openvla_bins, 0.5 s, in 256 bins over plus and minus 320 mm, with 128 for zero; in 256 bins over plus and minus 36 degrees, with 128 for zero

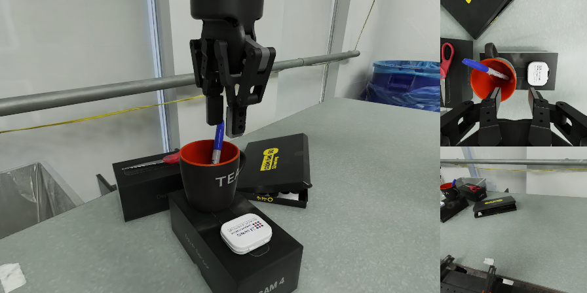R 5 -37 320, -1 90 44, 52 38 -77, 39. Camera 322, -1 -91 -41

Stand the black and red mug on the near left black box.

done
